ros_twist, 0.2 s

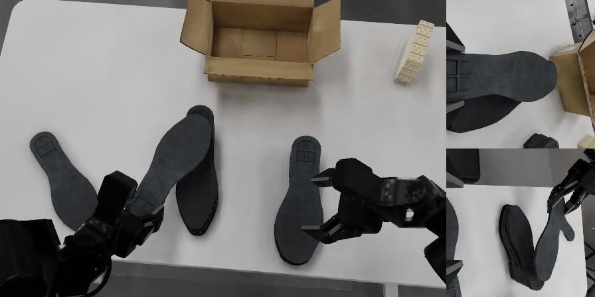R 407 -104 188, 6 70 -71, 100 -9 0, 79. L 381 187 127, 66 -25 -71, -36 -93 0, 55. Camera 142 6 1094, 36 5 -93, 15 -99 0

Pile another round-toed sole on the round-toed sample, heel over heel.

right_twist: {linear: {x: -0.005, y: 0.116, z: 0.009}, angular: {x: -0.01, y: -0.01, z: 0.43}}
right_gripper: {position: 0.080}
left_twist: {linear: {x: 0.012, y: -0.101, z: 0.012}, angular: {x: 0.00, y: -0.02, z: -0.72}}
left_gripper: {position: 0.027}
